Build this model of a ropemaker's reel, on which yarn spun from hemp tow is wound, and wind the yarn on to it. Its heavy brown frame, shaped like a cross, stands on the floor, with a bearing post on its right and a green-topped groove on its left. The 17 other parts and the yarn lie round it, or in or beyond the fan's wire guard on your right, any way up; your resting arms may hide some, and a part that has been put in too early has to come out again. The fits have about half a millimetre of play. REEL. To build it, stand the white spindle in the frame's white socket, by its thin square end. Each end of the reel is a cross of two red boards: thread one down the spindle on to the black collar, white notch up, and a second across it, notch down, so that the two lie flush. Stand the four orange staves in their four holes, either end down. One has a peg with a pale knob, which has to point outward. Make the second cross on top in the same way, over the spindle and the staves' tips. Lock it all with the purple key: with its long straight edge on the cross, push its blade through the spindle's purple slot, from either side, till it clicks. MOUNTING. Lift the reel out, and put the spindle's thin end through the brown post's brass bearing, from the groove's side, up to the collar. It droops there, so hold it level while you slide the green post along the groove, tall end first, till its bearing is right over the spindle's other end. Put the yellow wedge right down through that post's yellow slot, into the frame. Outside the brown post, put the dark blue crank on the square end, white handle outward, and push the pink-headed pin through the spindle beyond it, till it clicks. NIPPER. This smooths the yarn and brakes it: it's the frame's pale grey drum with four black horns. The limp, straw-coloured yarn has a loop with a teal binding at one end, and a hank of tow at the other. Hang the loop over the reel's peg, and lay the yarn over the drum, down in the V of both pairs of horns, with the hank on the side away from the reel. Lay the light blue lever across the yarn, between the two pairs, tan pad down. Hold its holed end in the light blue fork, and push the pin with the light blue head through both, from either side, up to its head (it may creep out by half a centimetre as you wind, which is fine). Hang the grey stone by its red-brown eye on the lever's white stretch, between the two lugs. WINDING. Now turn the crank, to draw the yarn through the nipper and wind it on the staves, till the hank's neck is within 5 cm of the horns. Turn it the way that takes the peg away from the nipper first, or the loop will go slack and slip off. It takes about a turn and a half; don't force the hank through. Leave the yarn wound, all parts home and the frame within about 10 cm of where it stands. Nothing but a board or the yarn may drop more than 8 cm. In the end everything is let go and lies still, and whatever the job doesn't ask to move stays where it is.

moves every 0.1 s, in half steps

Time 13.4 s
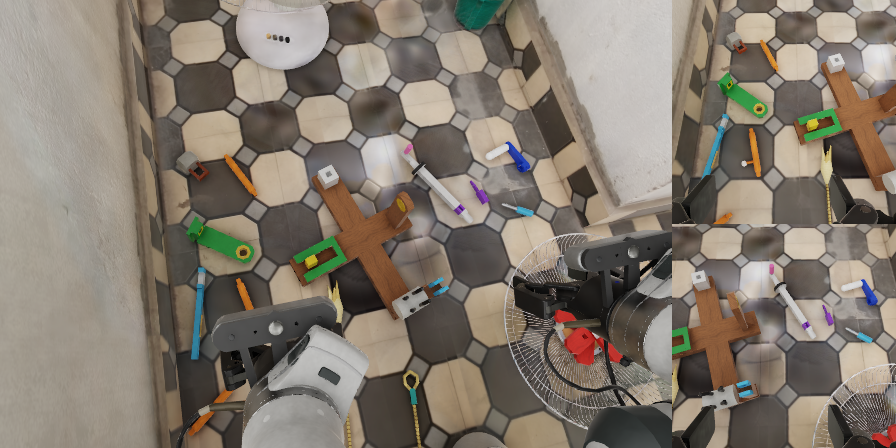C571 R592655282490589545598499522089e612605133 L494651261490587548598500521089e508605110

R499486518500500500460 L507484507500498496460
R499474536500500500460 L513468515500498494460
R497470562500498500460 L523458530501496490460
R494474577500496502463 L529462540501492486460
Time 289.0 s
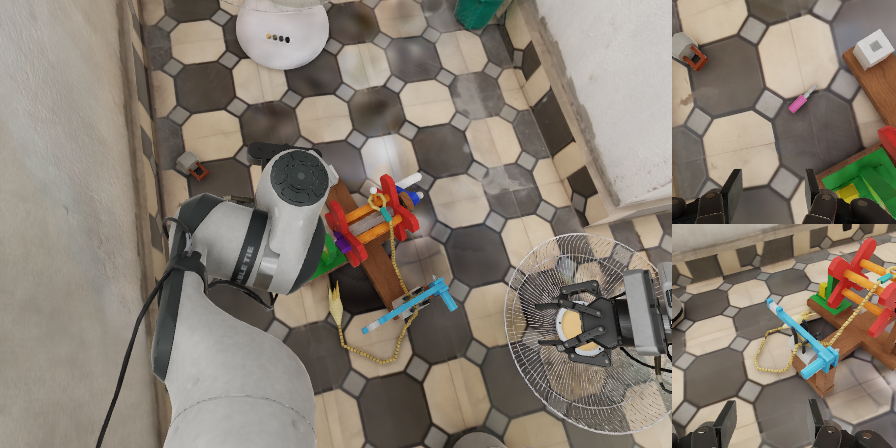C571 R604684264425566500509510599060e589577186 L484698318483596521599516503053e490581199

L438520553517472509500
L438522553519474511500
L442526553519474511500
L442526551521474508500
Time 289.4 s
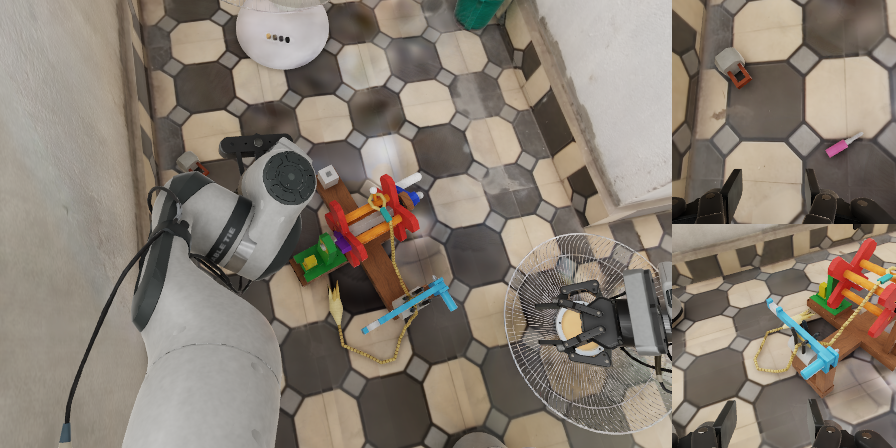C571 R604683264425566500509510599060e589577186 L471703329473592528595520525053e485585208

L442530551521474508500
L440532549523474508500
L446538549523474506500
L448540548523476506500
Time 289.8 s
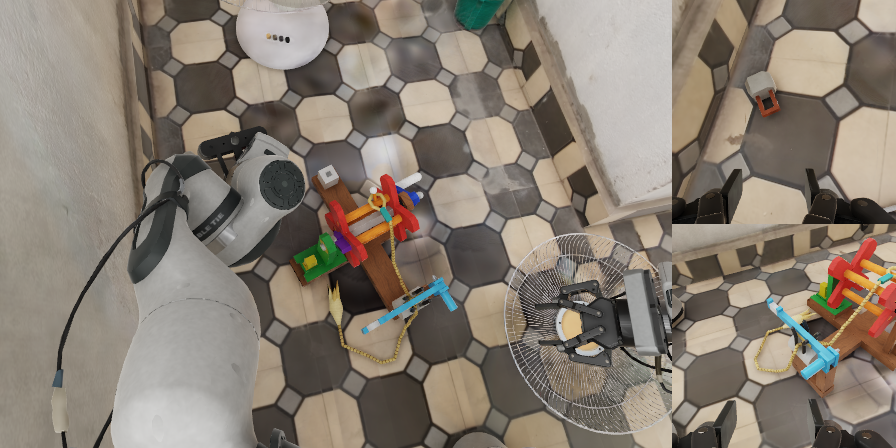C571 R604683264425566500509510599060e589577186 L459711338462585536586519547053e483592218

L448546546525476506500
L452548546527478506500
L457554540526478504500
L457556538526478504500
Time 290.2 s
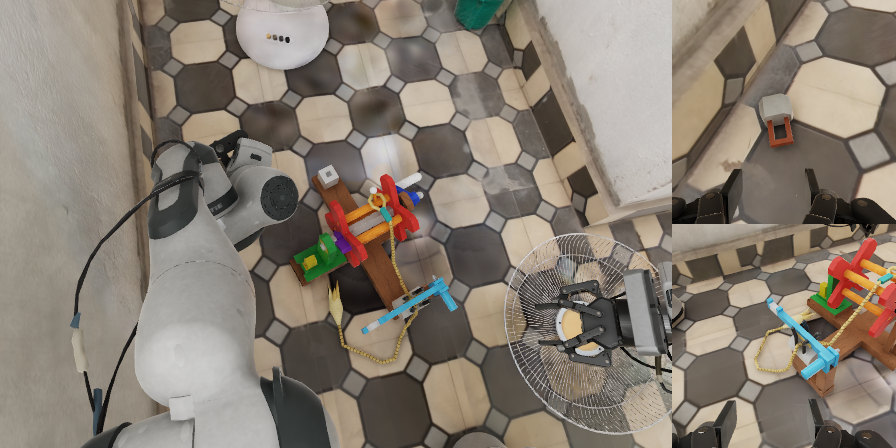C571 R604683264425566500509510599060e589577186 L449722346453577542576511564053e483601228

L465558535526480504500
L470560530526482502500
L480546520518488503500
L485530513512492503500
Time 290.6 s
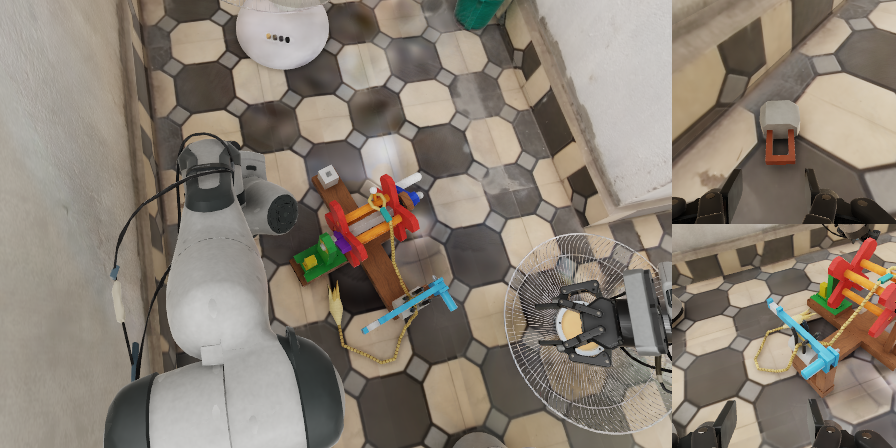C571 R604683264425566500509510599060e589577186 L444734351446570547567502574053e485611237

L493508507506496502500
L498498504
hold
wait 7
L489514511500498498500
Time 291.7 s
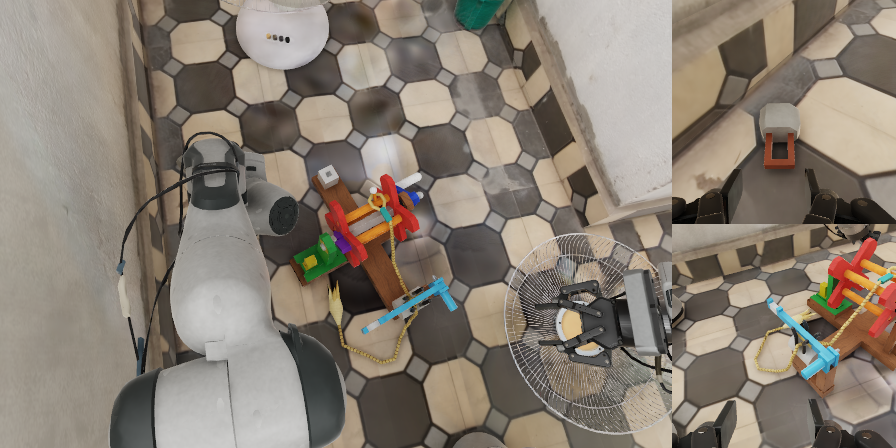C571 R604683264425566500509510599060e589577186 L443734352445568548566501575053e485613238

L478530522
L467546535500500496500
L467550539
L475534532
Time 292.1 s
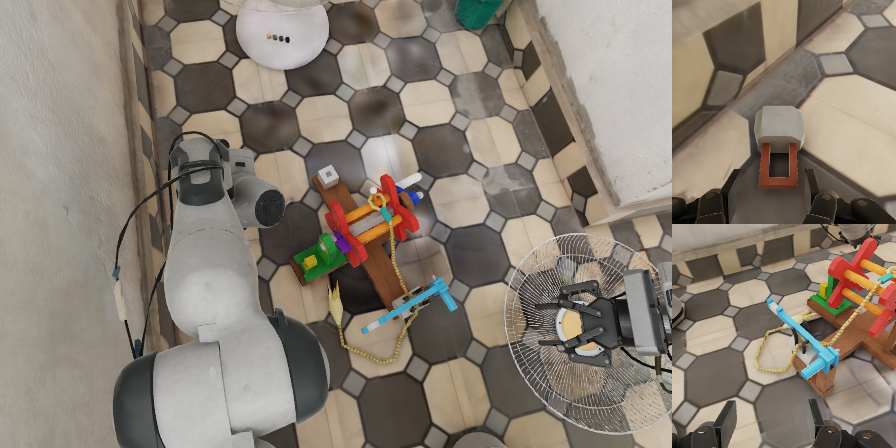C571 R604683264425566500509510599060e589577186 L437743357446570548566500575053e481621243

L484524523
L495510512
L496502506
L498500502502500498460
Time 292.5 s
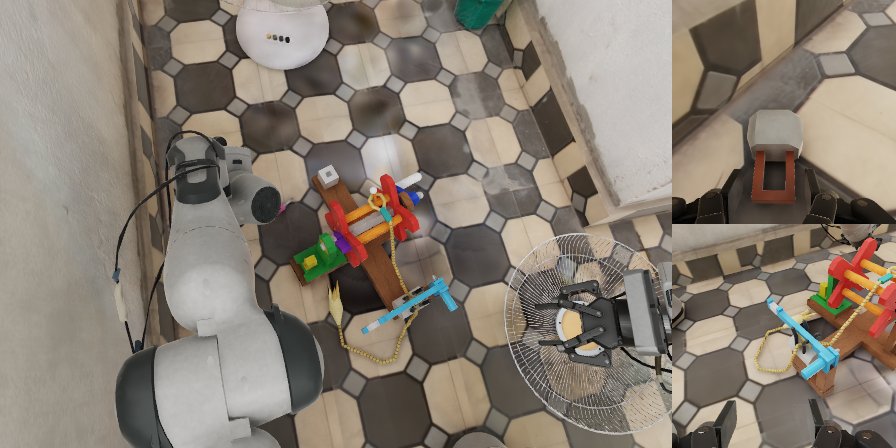C571 R604683264425566500509510599060e589577186 L435744359446569548566499575052e480624244

L500502500502500498460
L500502500500500500460
L500502500500500500460
L500502502500500500467
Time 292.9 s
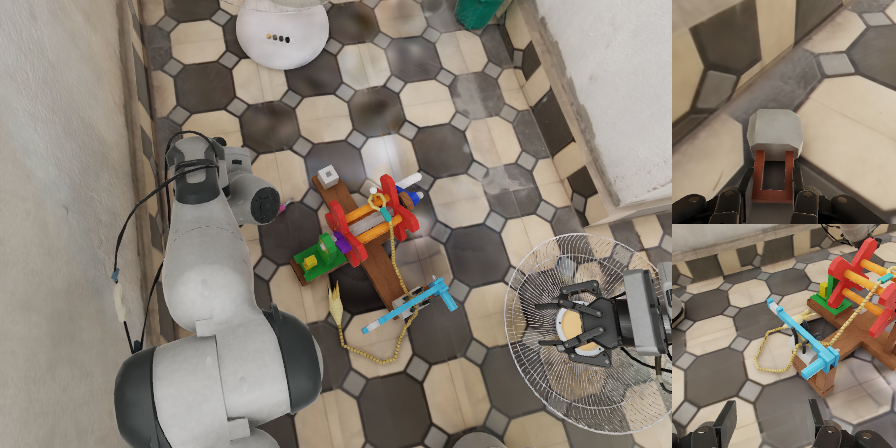C571 R604683264425566500509510599060e589577186 L435745359447570548566499575033e480624244

L498502502500500500467
L498500502500500500467
L500480500
L500460500
